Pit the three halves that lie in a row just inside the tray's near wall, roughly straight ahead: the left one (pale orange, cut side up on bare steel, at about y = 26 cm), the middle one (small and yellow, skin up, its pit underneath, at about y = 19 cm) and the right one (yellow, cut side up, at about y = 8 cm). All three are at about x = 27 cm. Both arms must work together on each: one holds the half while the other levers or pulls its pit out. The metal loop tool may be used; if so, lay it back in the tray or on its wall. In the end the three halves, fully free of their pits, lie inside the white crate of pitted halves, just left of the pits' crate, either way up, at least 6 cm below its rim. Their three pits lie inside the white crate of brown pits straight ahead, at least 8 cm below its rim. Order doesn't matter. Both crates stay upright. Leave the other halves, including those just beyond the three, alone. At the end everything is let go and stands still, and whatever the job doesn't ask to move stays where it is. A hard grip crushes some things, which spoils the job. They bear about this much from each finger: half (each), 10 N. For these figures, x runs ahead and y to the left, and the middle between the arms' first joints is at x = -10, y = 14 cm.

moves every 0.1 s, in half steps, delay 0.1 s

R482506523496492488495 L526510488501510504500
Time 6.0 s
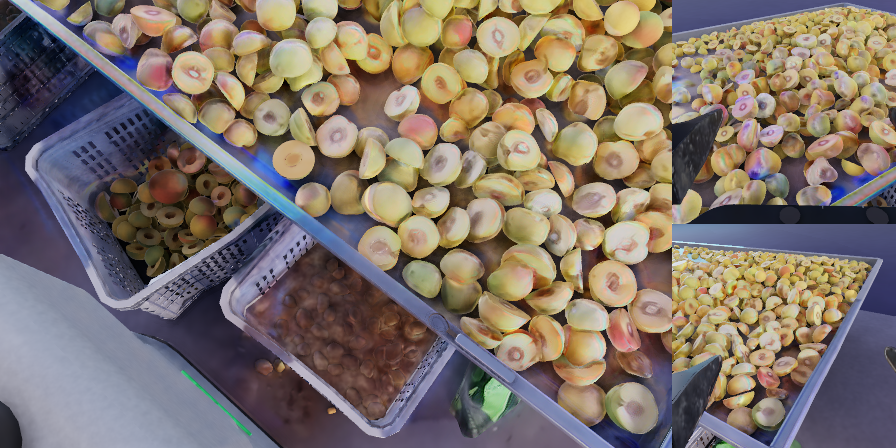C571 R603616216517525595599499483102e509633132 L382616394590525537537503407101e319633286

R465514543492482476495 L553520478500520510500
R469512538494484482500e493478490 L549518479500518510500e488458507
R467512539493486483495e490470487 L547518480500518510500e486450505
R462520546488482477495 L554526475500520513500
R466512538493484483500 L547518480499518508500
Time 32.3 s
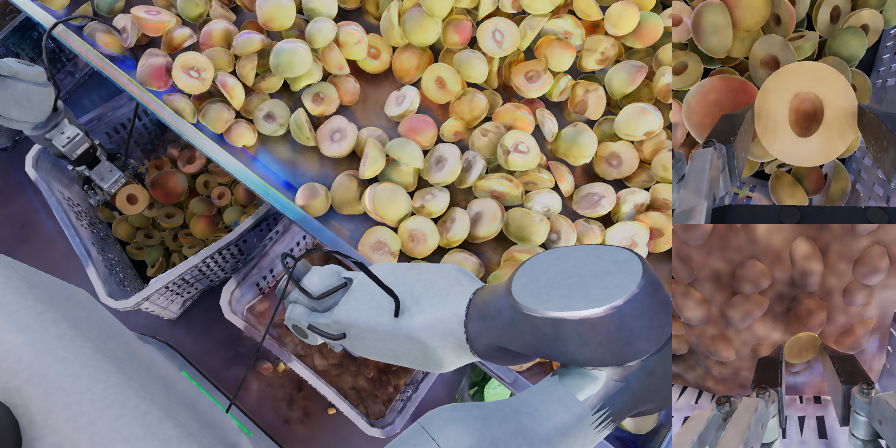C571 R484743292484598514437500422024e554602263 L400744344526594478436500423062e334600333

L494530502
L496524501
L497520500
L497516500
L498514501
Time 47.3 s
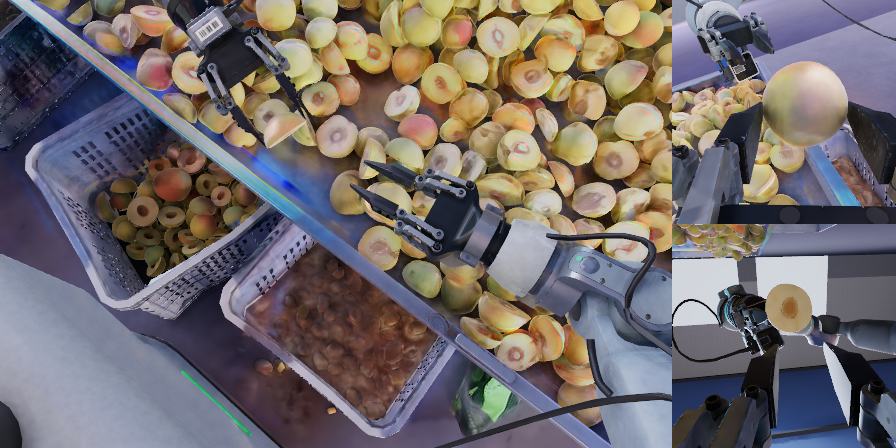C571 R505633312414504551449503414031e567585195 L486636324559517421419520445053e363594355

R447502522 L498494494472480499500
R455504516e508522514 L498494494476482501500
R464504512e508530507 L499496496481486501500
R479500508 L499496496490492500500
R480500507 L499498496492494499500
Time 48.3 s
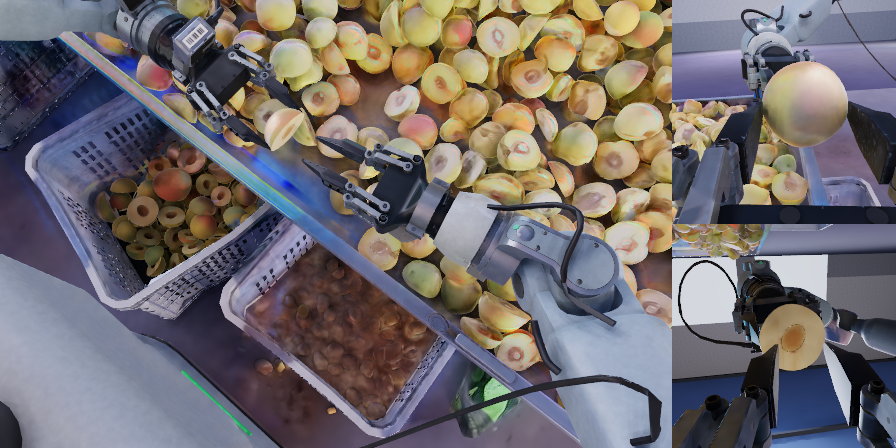C571 R493633319414504551449503414031e569591201 L486633324575496434434504425053e352600349

R484502505 L499496498493494500500
R485504503 L502496499494496499500
R490504500e502516499
R493502498e502516496
hold
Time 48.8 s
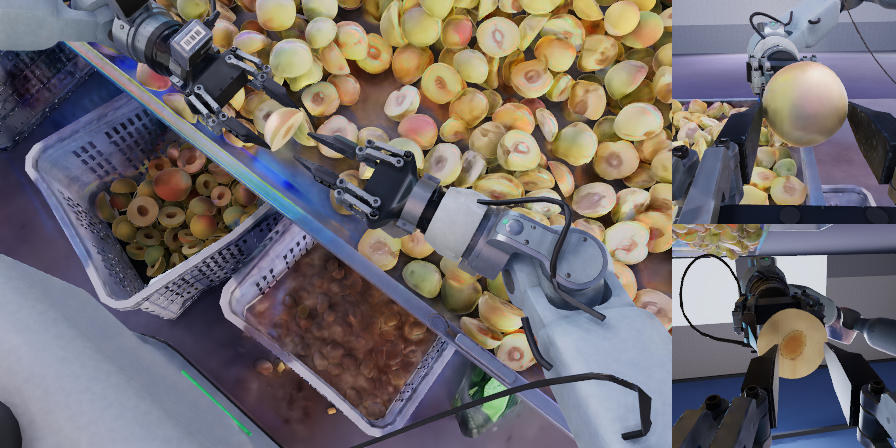C571 R490634321414504550450503414031e570592202 L486633324577494437437500423053e350601347

R496502498
R496502498
hold
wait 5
R496498505
R493498508502502503500
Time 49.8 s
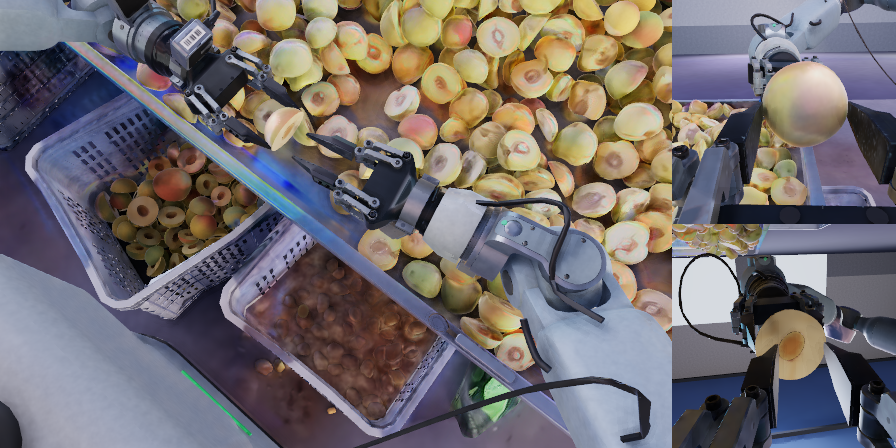C571 R490634321414504550450503414031e570593202 L486633324577494437437500423053e350601347

R492498506
R492498506502502503500
R492494509e503520498
R492496506501502502500e502524493
R497494502
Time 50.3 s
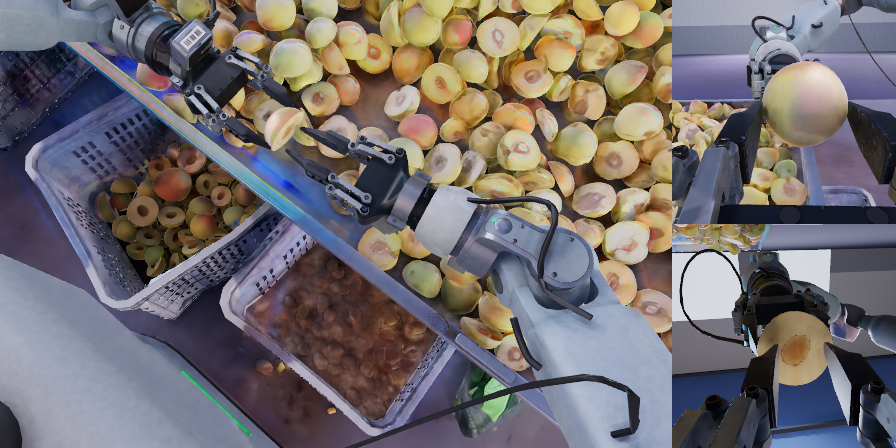C571 R488633322415501552448503415031e570595203 L486633324577494437437500423053e350601347

R497498500
R497498502
R498498504
R497498502
R497498502e502516499
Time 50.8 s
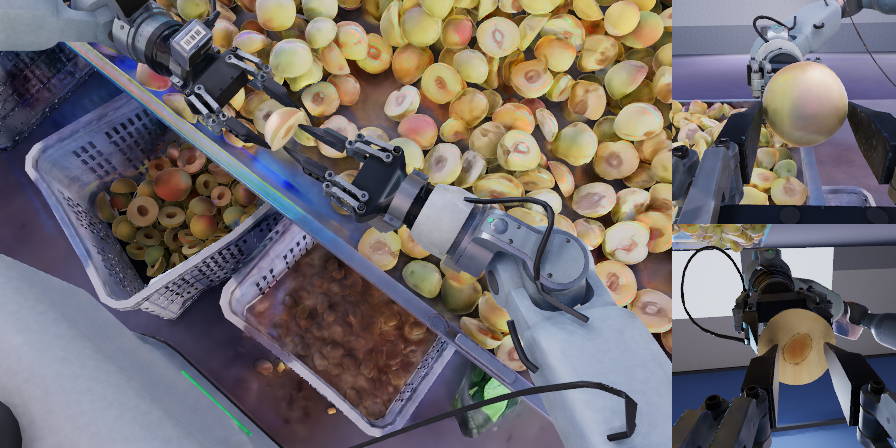C571 R488633323415501553447503415031e570596202 L486633323577494437437500423053e350601347

R497498502e500518497
R498496504
R498498504
R497498502
R495496504
